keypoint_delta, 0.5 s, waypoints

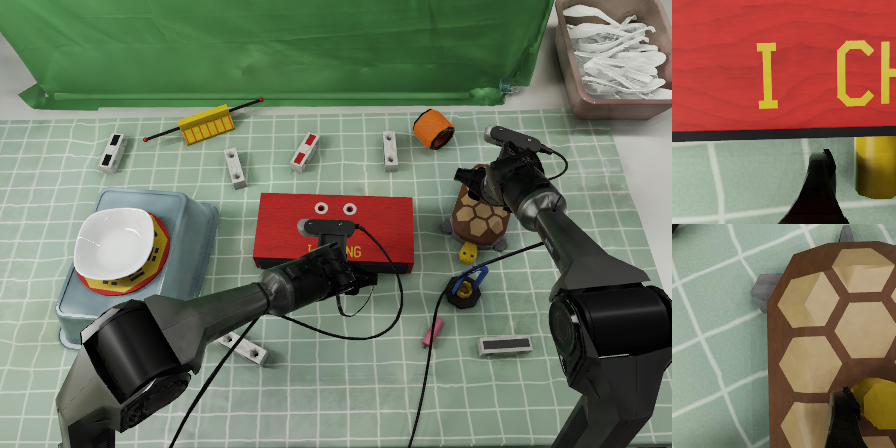R 265 772 449, 15 91 39, 92 2 -39, 38. L -18 817 310, 1 94 34, 100 1 -6, 41. Camera 848, -1 89 45, 100 2 0

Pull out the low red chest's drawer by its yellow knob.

R497478491495501501504500499 L497503502496499501505500499
